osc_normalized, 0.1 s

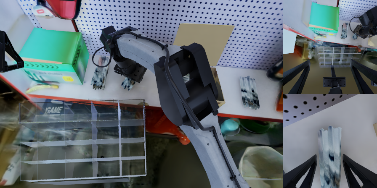R 469 1 16, 28 -19 -94, -53 -85 2, 65. L 279 275 312, 45 0 -89, 1 -100 1, 98. Camera 56 -3 550, 51 -4 -86, -5 -100 2

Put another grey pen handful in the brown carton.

[-0.001, 0.000, 0.004, 0.000, 0.000, 0.000, -0.21, 0.000, 0.000, 0.000, 0.000, 0.000, 0.000, -1.00]
